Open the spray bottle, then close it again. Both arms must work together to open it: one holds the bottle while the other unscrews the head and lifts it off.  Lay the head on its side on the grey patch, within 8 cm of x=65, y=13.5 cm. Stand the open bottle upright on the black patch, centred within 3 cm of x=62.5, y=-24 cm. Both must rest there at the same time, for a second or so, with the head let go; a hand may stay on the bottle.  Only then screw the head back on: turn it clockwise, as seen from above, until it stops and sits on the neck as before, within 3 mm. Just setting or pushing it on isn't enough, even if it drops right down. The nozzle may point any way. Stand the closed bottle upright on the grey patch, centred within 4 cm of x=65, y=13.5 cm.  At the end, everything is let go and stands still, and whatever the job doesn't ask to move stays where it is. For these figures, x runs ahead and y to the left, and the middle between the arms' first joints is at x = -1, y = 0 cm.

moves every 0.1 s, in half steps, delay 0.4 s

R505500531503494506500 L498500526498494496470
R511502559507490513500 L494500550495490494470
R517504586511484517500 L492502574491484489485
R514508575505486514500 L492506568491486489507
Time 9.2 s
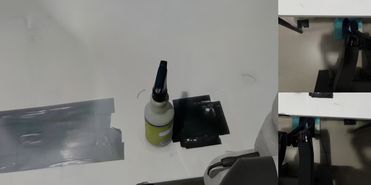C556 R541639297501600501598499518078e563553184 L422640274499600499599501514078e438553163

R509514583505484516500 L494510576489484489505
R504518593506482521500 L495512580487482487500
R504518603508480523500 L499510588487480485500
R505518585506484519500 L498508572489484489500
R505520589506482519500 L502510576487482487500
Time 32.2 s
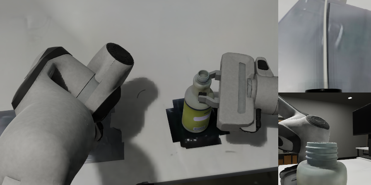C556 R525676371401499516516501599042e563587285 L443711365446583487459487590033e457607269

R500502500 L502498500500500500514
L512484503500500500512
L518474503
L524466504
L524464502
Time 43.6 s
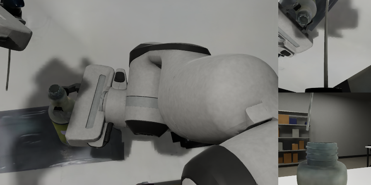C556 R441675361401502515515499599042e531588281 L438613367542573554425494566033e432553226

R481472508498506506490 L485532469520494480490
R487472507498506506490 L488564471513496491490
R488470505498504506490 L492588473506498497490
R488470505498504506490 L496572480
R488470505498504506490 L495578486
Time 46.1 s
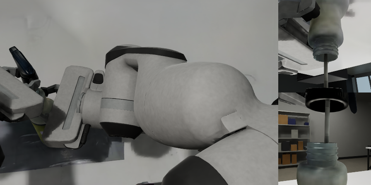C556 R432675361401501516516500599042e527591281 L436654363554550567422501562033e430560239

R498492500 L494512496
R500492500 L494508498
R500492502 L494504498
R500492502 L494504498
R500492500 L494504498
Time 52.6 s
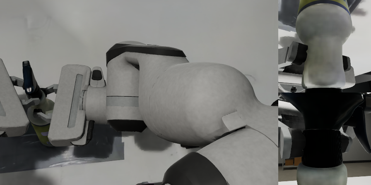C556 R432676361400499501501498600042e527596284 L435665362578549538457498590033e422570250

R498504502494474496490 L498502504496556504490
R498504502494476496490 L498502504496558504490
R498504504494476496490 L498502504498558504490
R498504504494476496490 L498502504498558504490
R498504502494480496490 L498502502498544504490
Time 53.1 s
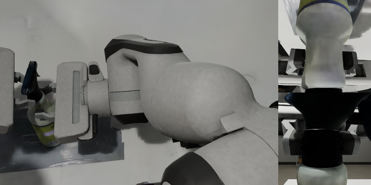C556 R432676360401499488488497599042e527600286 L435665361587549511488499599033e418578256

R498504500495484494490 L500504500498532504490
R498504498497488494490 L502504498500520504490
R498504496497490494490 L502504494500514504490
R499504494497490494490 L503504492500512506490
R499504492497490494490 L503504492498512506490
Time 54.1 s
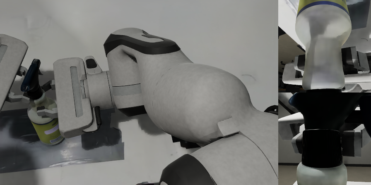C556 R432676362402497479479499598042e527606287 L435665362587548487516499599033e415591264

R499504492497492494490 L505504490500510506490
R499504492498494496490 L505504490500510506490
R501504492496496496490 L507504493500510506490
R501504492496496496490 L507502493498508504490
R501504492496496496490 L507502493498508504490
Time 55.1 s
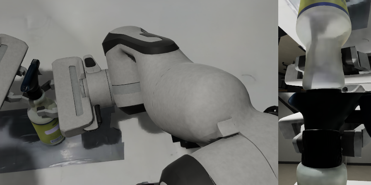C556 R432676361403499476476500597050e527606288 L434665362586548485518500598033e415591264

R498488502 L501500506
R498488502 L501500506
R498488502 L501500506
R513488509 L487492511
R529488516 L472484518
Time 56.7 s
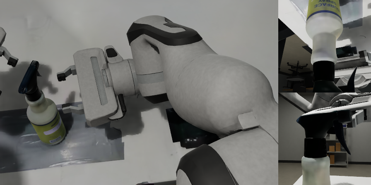C556 R447672368403500474474499597078e533605289 L422653364586549482521498598072e409595264

R509494485 L500502506496496504500
R509492487 L500500506496496504500
R509490489 L500498506
R509492491 L500496506
R506494495 L500496506
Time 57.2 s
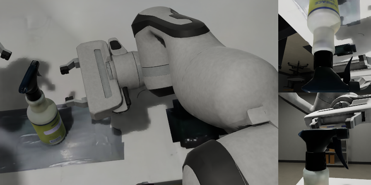C556 R448670368403500474474500597078e534602289 L421651364585549482522498598069e409595264

R502498496 L500496506
L500498506
R498504500 L500500504
R498504502
R498504502
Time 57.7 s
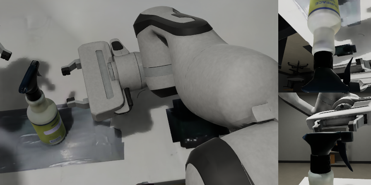C556 R450668366403501475475501597078e535599288 L421651364585549482521499598069e409595264

R498504502
R498504502
R498504504
R498504504
R498504504
R498504504
R498504504
R498504504
R498506504
R498506504
R498506502
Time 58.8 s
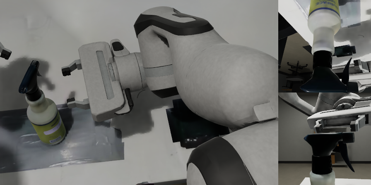C556 R450668366403500475475501597078e535599288 L421650365585550482520500598069e409595264

R498506502
R498508502
R498506504
R498506504
R498506504
R498506504
R498506504
R498506504
R498506502
R498504502
R498504502
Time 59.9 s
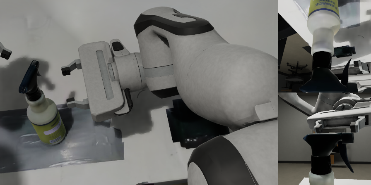C556 R449668366403500475475500597078e535599288 L421651365585550482520500598069e409595264

done
